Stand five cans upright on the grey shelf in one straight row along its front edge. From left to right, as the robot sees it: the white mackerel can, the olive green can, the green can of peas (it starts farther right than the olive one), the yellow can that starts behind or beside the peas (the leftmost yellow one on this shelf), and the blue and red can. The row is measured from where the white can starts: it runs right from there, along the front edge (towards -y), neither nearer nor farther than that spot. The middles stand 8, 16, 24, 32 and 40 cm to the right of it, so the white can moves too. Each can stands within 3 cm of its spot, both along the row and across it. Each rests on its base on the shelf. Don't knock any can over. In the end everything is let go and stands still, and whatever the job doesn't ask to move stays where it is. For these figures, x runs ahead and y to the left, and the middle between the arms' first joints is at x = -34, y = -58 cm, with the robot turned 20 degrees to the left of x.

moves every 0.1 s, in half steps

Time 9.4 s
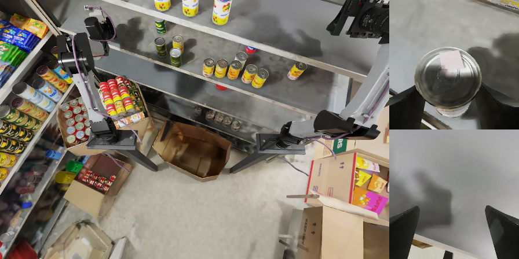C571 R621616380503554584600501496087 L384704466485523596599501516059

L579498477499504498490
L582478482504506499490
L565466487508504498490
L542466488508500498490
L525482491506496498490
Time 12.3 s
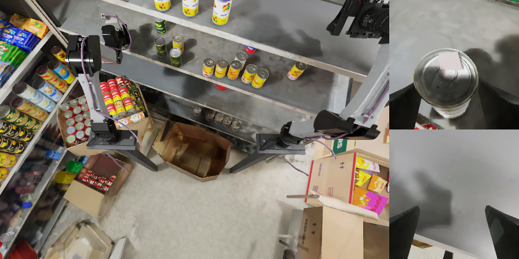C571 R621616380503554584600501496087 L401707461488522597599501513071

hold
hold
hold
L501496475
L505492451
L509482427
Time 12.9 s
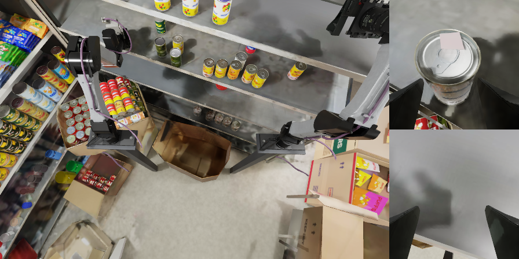C571 R621616380503554584600501496087 L401711456488525596599501513071

L513454426
L517438425506502500500
L514450451506500500500
L532462458504508501517
L551474457504518501517
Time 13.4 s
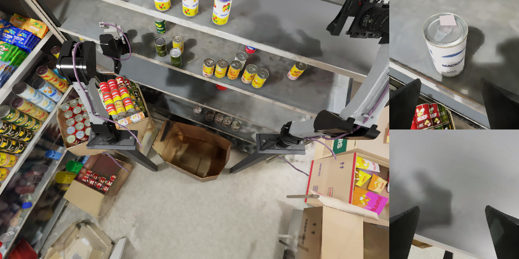C571 R621616380503554584600501496087 L405705443490524597600501510082

L566474447502524501509
L579470454504530501500
L587470462504536501500
L585476469504536501500
L587482470502538501500
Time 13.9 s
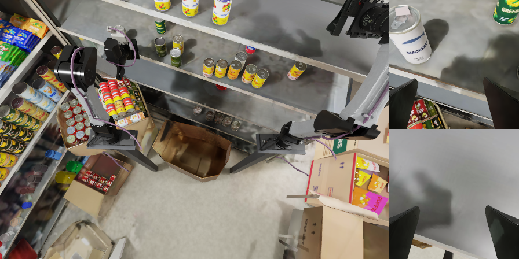C571 R621616380503554584600501496087 L418702435506523597600500494087

L591482469502540501500
L586482473504538501500
L588484472502538501500
L582488475502536501500
L579486477502534501500
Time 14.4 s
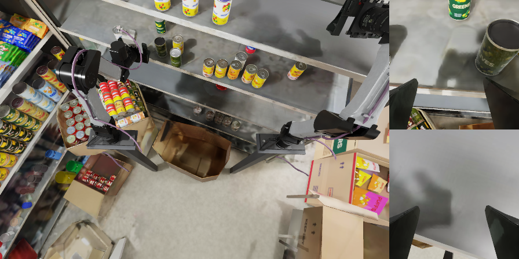C571 R621616380503554584600501496087 L435701431530523593595499470087

L561488479502526501500
L550488484502522501500
L542488488502520501500
L539490491502518501500
L536490494503516503500
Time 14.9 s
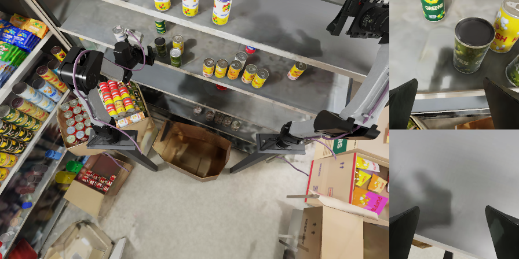C571 R621616380503554584600501496087 L443701428540523589591499459087

L532490495503514503500
L529490498502512501500
L529490500502512501500
L530490502502512501500
L526490503502510501500
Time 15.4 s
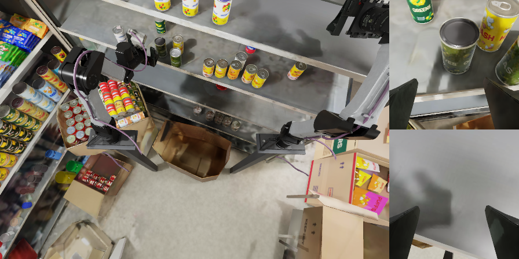C571 R621616380503554584600501496087 L448701427545522586589499454087

L520492505502508501500
L514494505502506501500
L512494505502506501500
L512494505
L510496506
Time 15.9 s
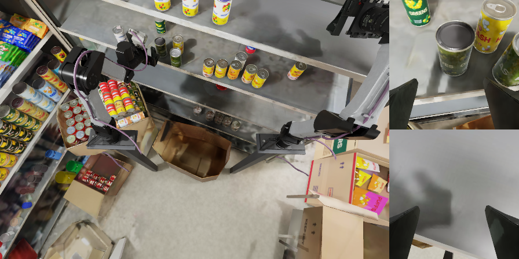C571 R621616380503554584600501496087 L449700427547521586588500452087

L507498504
L504502501
L504506499
L502504499
hold
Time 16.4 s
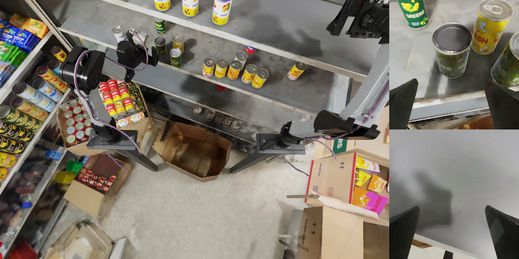C571 R621616380503554584600501496087 L450700428548521585587500451087

hold
hold
L512518520
L525538539
L525540537
L525532545
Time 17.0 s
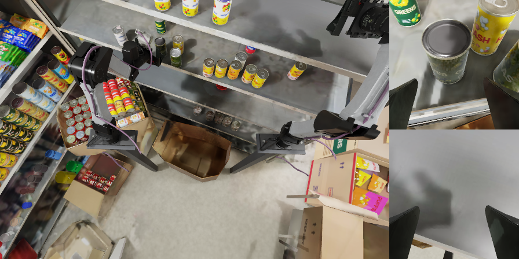C571 R621616380503554584600501496087 L454707432550523583586500449087

L525514555
L525506555504494499500
L518506545502494499500
L511506539500492500500
L503506526500492500500
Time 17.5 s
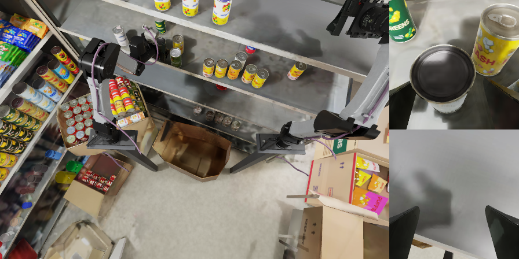C571 R621616380503554584600501496087 L460708441551521583585501448087

L497504513500492500500
L493504506498494499500
L491504506498494499500
L491502505498494499500
L491504505498494499500
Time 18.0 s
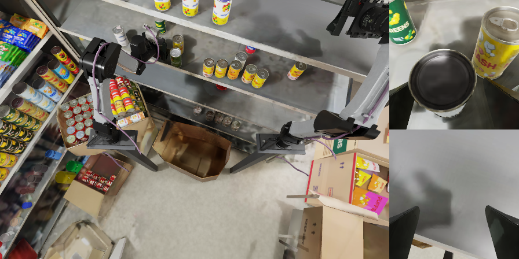C571 R621616380503554584600501496087 L460708443550522584586501448087

L491504505500494500500
L492502502500494500460
L494502502500496500460
L496498501500498500460
L500498500499500498460
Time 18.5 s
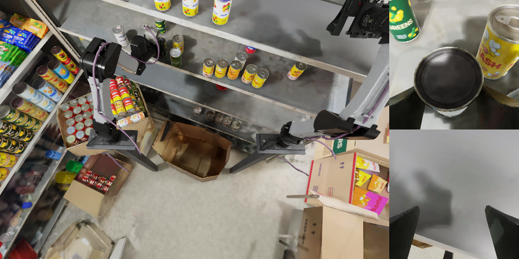C571 R621616380503554584600501496087 L460709443548522585587501450058

L500498500499500498460
L500498500500500500460
L500488500
L500476500
L500462500
L499448498
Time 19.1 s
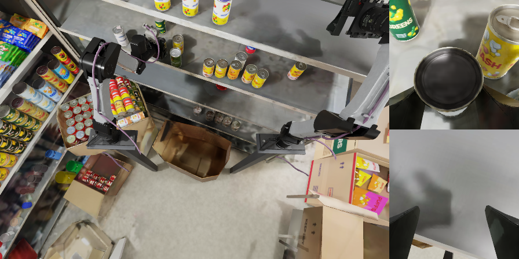C571 R621616380503554584600501496087 L459709443548524584587500450058

L500448500
L501448504508500498490
L502450506510500497490
L502450506510500497490
L502450506510500497490
L502450506510500497490
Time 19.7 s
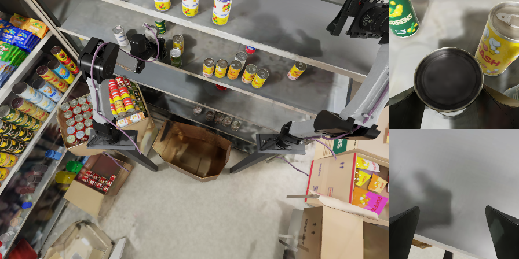C571 R621616380503554584600501496087 L459709442548527584587499451058

L502452506512500497490
L504456505512502497490
L503470503508502498490
L503486503
L502496501
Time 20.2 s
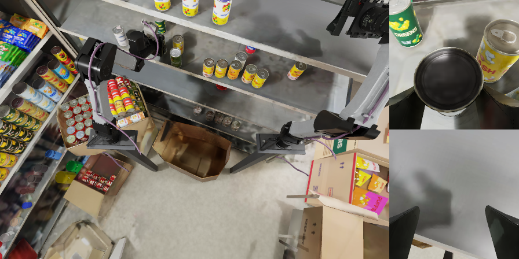C571 R621616380503554584600501496087 L459703443548523585587500451058

hold
hold
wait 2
L474500509500494500490
L445498517500486500490
L419498524500480500490
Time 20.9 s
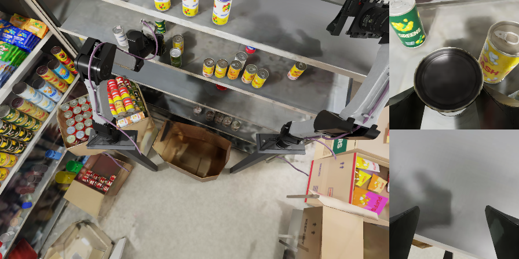C571 R621616380503554584600501496087 L457703444546523586588500453058

L402498529500476500490
L409498523500478500490
L410498520500478500490
L410498520500476500490
L414498519500476500490
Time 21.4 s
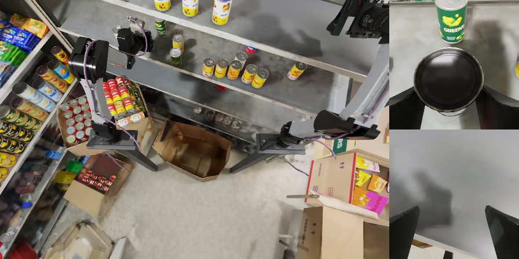C571 R621616380503554584600501496087 L441702449535522591593501464058

L414500519500476500490
L422500519500478500490
L431500519499480498490
L440500516499484498490
L454510515499486498490
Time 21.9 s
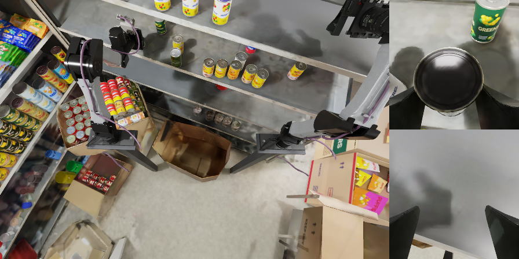C571 R621616380503554584600501496087 L428702452524522594597501475058

L464518514500490500490
L472526512498492501490
L474536509496492499490
L475544507494492500490
L477552506492492500490
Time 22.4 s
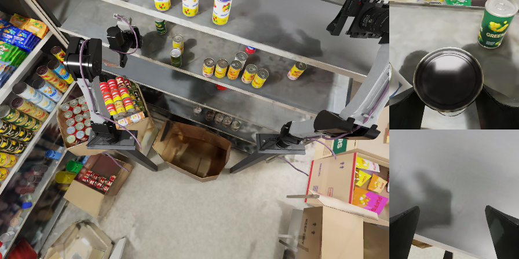C571 R621616380503554584600501496087 L425701453521519596598501478058

L481556505492494500490
L483556505492494500490
L482550503492494500490
L482544503492494500490
L482538503492494500490
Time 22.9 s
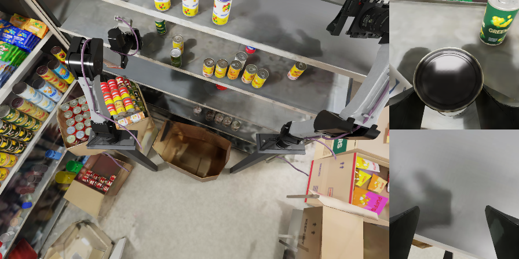C571 R621616380503554584600501496087 L425703454521519596598501478058

L482538503492494500490
L482538503492494500490
L482538503492494500490
L485534500494494500490
L492520500
L498508501
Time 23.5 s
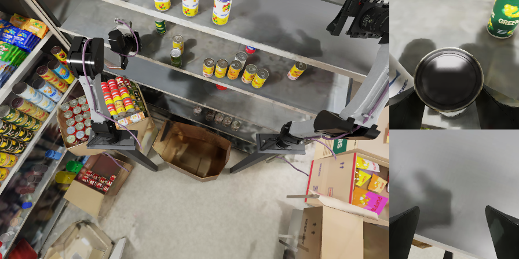C571 R621616380503554584600501496087 L422708454518522596598501481058

hold
hold
hold
L502498499500502500514
L500498500500502500514
L502500499500502500513
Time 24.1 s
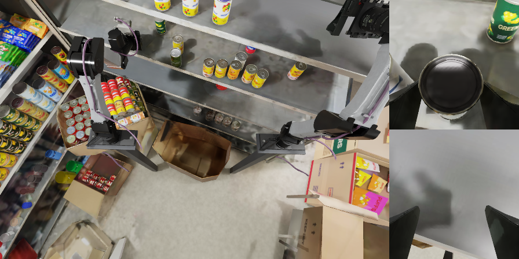C571 R621616380503554584600501496087 L422707455518520596598501481070

L500512494
L500514492
L500514492
L500514492
L498510469
L495506450
L488490426
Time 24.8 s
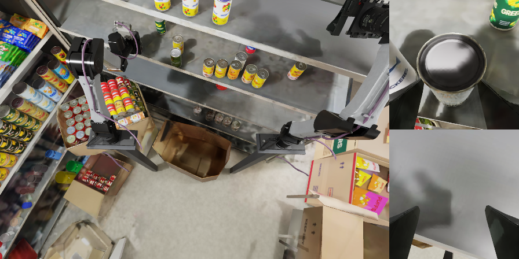C571 R621616380503554584600501496087 L421711449518525595598500482071

L488456425
L489442428508502500500
L512448428508506500517
L532460427506512498517
L544470432504514499509
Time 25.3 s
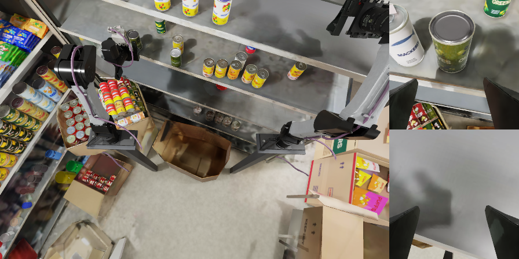C571 R621616380503554584600501496087 L419705435517524596598500482086

L565474443504518499500
L588478449504522499500
L593482452504522499500
L588484451504522499500
L584482450504520501500
